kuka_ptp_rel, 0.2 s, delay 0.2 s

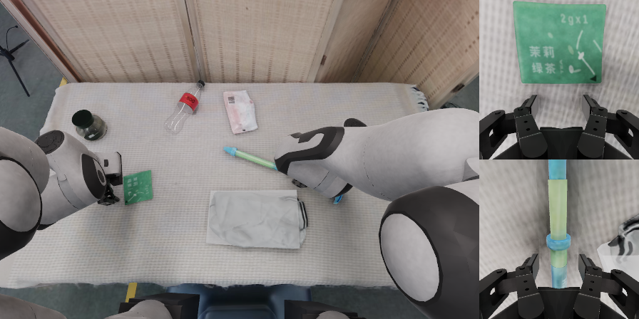R joints 4 18 7 -144 35 165 41, 463 -170 27, 7 20 -98, -94 34 0, 50. L joints 12 15 11 -151 -10 165 61, 378 428 21, -1 0 -100, -96 -28 1, 55. Camera 132 1 854, 41 3 -91, 5 -100 -1

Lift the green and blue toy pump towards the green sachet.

R: GRIP(50.0)
L: PTP_REL {A1 0.25, A2 0.61, A3 -0.36, A4 0.08, A5 -0.40, A6 0.53, A7 0.29}
L: GRIP(55.0)
